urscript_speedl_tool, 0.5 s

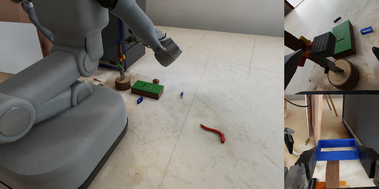R -160 363 1257, -83 26 49, 51 -2 86, 58. L -287 458 1151, 93 36 -5, -26 56 -78, 101. Camera 755, 0 56 83, 100 0 0

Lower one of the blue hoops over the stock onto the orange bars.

speedl(in_tool([-0.013, 0.000, 0.003, 0.00, 0.00, 0.00]), a=5) # right
rq_move(211) # right
speedl(in_tool([0.000, 0.000, 0.000, 0.00, 0.00, 0.00]), a=5) # left
rq_move(0) # left
